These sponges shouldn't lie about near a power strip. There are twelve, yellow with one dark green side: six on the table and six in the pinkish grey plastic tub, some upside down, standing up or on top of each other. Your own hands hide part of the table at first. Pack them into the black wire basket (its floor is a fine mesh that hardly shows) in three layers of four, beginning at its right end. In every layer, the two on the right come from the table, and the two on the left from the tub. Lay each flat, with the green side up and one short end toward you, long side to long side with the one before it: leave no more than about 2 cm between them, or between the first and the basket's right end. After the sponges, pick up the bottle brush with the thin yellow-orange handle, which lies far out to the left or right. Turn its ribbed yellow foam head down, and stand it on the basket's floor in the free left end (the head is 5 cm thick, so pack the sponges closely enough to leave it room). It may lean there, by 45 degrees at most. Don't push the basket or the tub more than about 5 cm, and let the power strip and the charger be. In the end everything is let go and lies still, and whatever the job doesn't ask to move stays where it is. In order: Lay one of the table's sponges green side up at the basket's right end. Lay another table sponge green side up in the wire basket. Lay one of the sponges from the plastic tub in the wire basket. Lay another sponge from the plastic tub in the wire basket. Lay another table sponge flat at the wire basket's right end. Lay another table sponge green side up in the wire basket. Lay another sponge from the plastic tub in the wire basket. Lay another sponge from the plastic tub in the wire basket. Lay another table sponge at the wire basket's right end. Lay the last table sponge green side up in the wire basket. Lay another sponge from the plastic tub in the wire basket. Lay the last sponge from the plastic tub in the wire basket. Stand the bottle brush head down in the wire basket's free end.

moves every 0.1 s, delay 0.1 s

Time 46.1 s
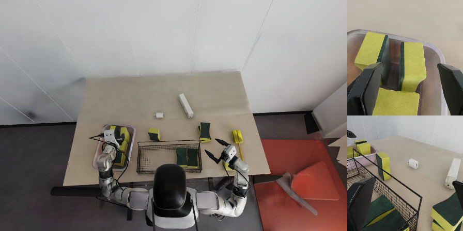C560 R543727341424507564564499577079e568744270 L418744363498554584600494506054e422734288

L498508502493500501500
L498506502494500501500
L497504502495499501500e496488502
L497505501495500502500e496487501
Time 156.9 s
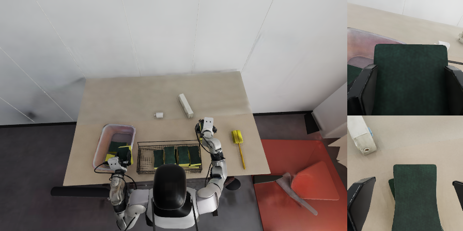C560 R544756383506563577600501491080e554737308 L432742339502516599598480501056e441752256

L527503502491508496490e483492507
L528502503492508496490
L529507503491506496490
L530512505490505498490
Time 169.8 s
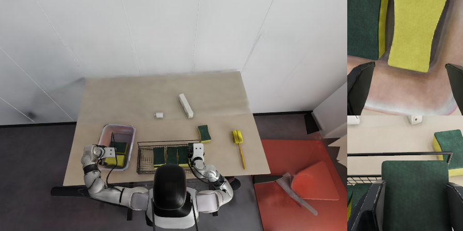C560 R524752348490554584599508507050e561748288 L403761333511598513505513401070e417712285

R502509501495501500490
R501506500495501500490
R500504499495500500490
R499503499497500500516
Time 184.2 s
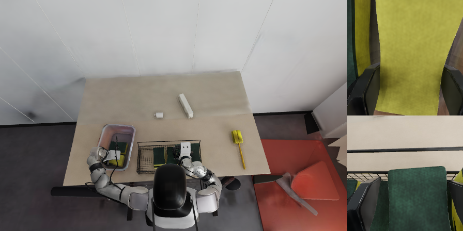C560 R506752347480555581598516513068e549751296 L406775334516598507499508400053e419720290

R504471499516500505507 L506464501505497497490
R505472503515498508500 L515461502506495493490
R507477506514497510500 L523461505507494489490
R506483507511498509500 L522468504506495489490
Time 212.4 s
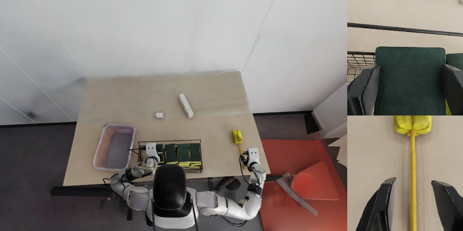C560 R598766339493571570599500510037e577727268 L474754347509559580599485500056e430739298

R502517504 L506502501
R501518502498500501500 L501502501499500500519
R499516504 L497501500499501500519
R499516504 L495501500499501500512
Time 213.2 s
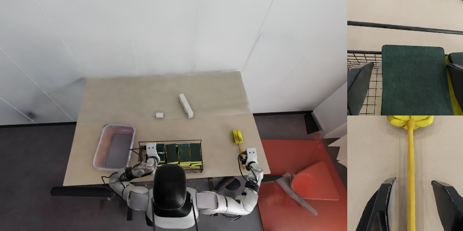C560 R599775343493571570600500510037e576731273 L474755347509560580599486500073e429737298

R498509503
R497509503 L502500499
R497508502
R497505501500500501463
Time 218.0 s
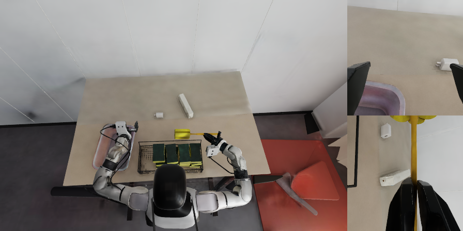C560 R533729356430528566499407538005e575730284 L435734377503533594600491500080e418719291

R465485495515487488495
R465486494514487488495
R464487494515487488495
R464488494515487488495e491501521
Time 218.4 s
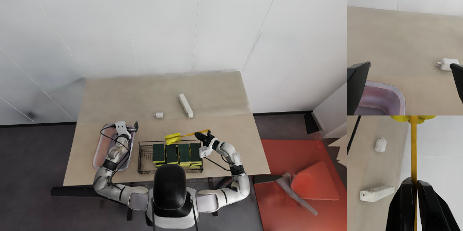C560 R523724355425527560482404521005e573729289 L434734377503533594600491500080e419719291

R464490493515488488495 Le501507501
R464489492515488487495 Le501508501
R465490491515489487495
R464491491515489487495 L499497500
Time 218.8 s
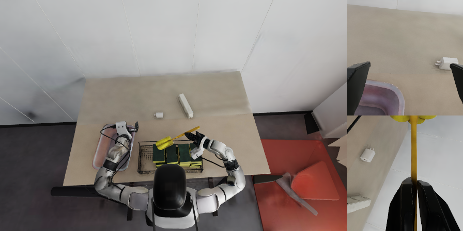C560 R509720352420528553465406498005e570728297 L435735377503533594600491500080e419721291

R465492490515489487495
R465492490515489487495
R465494489515490487495
R465495489515490487495
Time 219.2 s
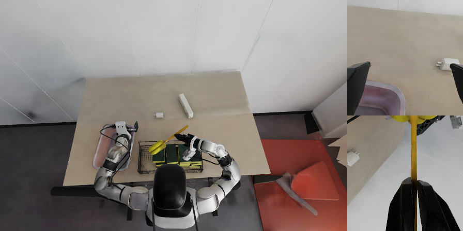C560 R495717348418533547451417472005e564725306 L434734377503533594600491500080e419721291

R466496489516491487495
R467496489516491487495
R467498488516491487495
R468498488516491486495
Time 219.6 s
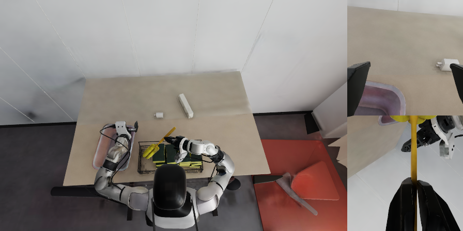C560 R483715344418537543444433451005e557721313 L434734377503533594600491500080e419721291

R469500488516492486495
R471501488516493486495 Le501506501
R472503488516494486495 Le501506501
R473503487517493486495
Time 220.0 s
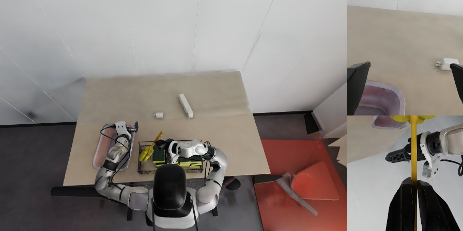C560 R472715338420543543441455433005e548716318 L435734377503533594600490500080e419722291

R475504488516494487495
R478504490515495488495
R485502494510497492495
R488502496508498493495
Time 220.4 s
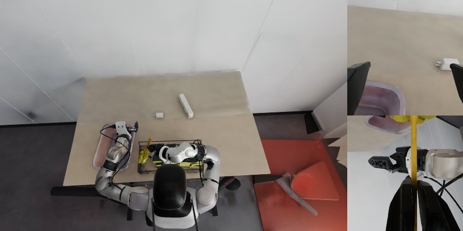C560 R464717333423547543442477422005e540712321 L435734377503533594600491500080e419722291

R488501497508498494495
R487500495508497495495
R491499498506499496495
R492498498505499497495
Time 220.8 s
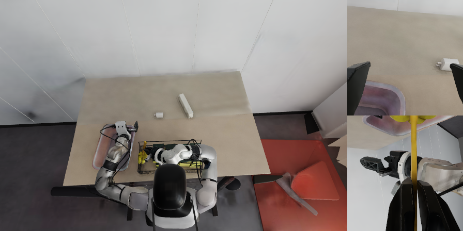C560 R460719331425549545443487419005e536709322 L434734377503533594600491500080e419722291

R492498498506499497495
R492498497506499497495
R492498497506499497495
R492498498505499497495
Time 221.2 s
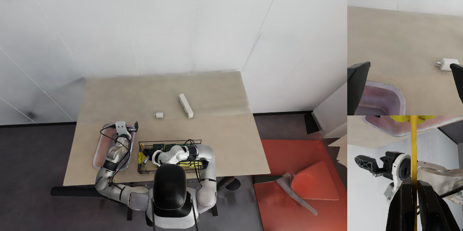C560 R458719330426549546445495417005e533708322 L435734377503533594600491500080e419722291

R495498500503500498495
R497497502
R498496501
R498495501
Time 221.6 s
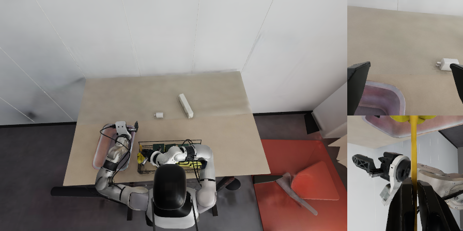C560 R457720330427550547445498417005e531707322 L435734377503533594600491500080e419722291

R498495500
R498496500
R498497500
R499497500
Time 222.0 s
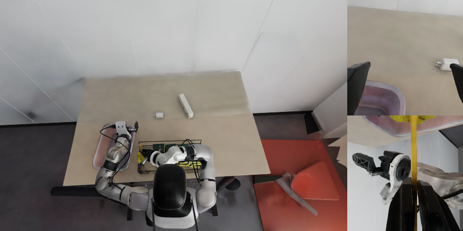C560 R457720330427550547445499417005e531707322 L435734377503533594600491500080e419722291

R499497500
R499498500
hold
hold
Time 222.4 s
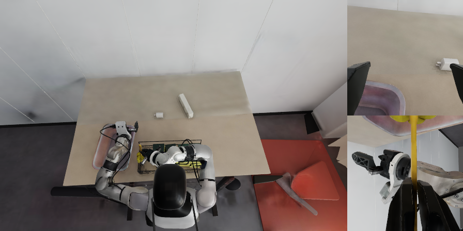C560 R457719330427550547445498417005e531706322 L435734377503533594600491500080e419722291

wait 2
R501501498497498499495
R503501497494497498495
R503505497495498496495
R502507499498500495495
R500509500500501495495
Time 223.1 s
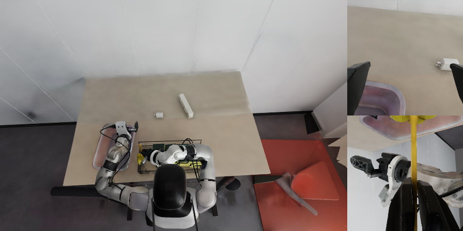C560 R457719329427553544446496416005e531705322 L435734377503533594600491500080e419722291

R500512500500500494495
R501510500500500495495
R501510501500500497495
R501511500
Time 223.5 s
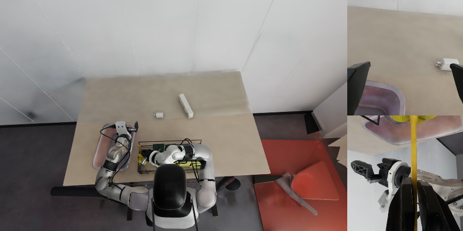C560 R457721329430556544446498416005e530705322 L435734377503533594600491500080e419722291

R501512500
R501512500
R500512500
R500512500500500498495
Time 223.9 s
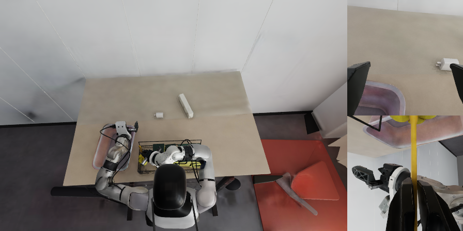C560 R457724329430557544445498416005e530707322 L435734377503533594600491500080e419722291

R501511500
R501512499
R501512499
R500512500
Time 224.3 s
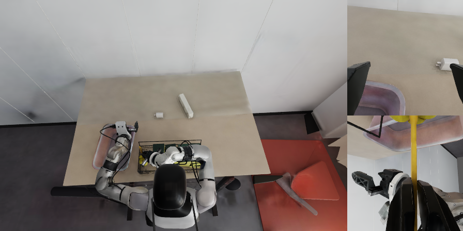C560 R457728329431557544445498416005e530709322 L435734377503533594600491500080e419722291

R500512500
R500512499
R501511499
R501511499
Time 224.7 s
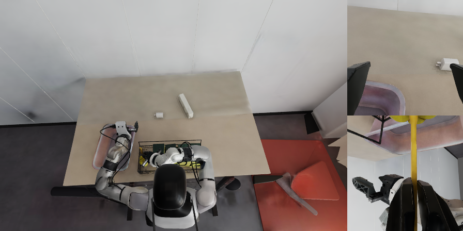C560 R457731330431557545445499417005e530712322 L435734377503533594600491500080e419722291

R500512499
R500512499
R500512499
R501511499500499498495
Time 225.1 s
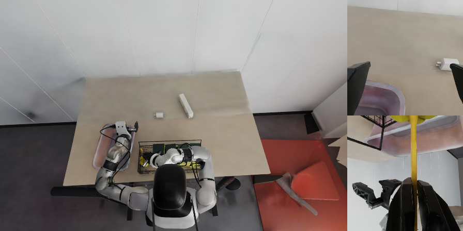C560 R457734330431557545445499417005e530714322 L435734377503533594600491500080e419722291

R501511498
R500510498
R500511498
R500511498
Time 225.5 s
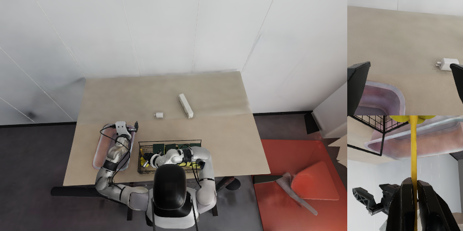C560 R457736330432558545445499417005e530715322 L435734377503533594600491500080e419722291

R501512498
R501512497
R500509497
R500508497
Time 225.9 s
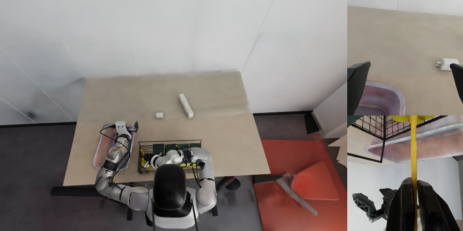C560 R457739330432558545445499417005e531718322 L435734377503533594600491500080e419722291

R500508497
R500509497
R500508497
R500508497
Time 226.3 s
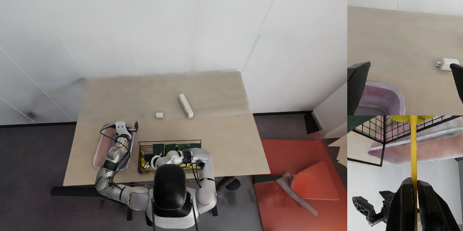C560 R457741330432558545444499417005e531719321 L435734377503533594600491500080e419722291

R500508497
R500509497
R500510497
R501511496
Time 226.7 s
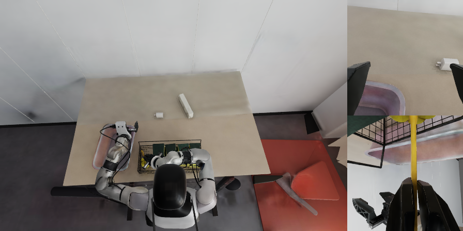C560 R457742330432557545444499417005e531720321 L435734377503533594600491500080e419722291

R500500500500500500495
R500500500
hold
hold
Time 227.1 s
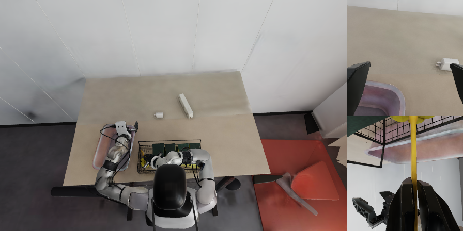C560 R456742331431557546444499417005e531720321 L435734377503533594600491500080e419722291

R500502498
R500502498
R500502498500499500540
R501502498500499500540
R500501499500500500534
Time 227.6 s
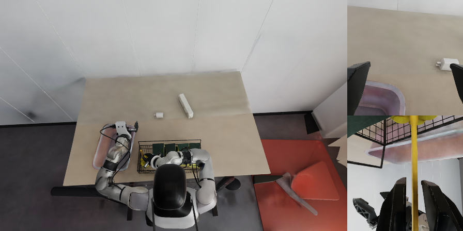C560 R457742330432557545444499417036e531720321 L435734377503533594600491500080e419722291

R500500499500500500514
hold
hold
hold
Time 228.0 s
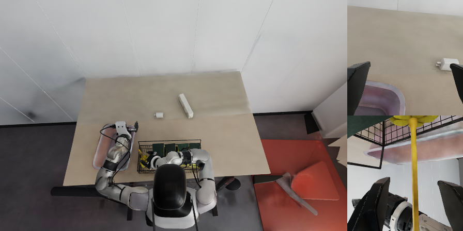C560 R457742330431557545444499417049e531720321 L435734377503533594600491500080e419722291

hold
R504495498
R508491495
R513483491
R516476488501499502500
R522470485500498504513
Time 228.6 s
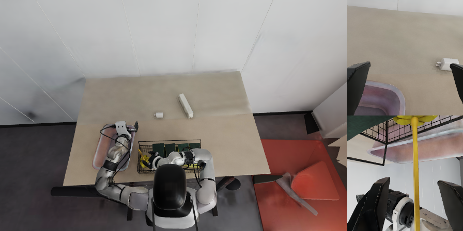C560 R461738328432557546444499417049e535718321 L435734377503533594600491500080e419722291

R525465483499497506513
R526466484496496509525
R525468485495496512519
R522473488495496509510
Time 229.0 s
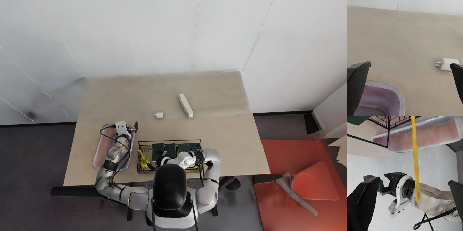C560 R469728324427552544445493416075e542715321 L435734377503533594600491500080e419722291

R518476490497496504500
R509486494498497501500
R503494497
hold
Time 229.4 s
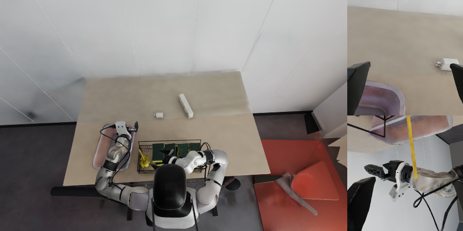C560 R475721321422550539449488415080e550712318 L435734377503533594600491500080e419722291

hold
hold
hold
hold
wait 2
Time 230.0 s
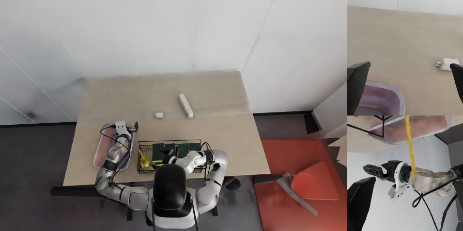C560 R475721321422550539449488415080e550712318 L435734377503533594600491500080e419722291

hold
hold
hold
hold
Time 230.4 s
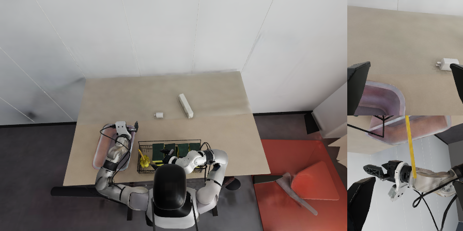C560 R475721322422550539449487415080e550712318 L435734377503533594600491500080e419722291

hold
hold
hold
hold
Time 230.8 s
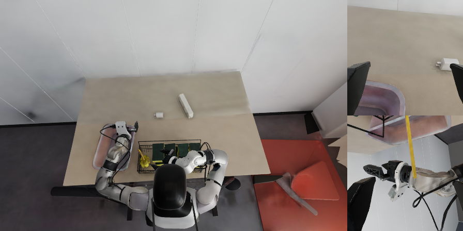C560 R475721322422550539449487415080e550712318 L435734377503533594600491500080e419722291

hold
hold
hold
hold
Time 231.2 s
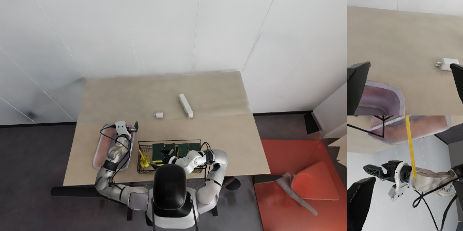C560 R475721322422550539449487415080e550712318 L435734377503533594600491500080e419722291

done
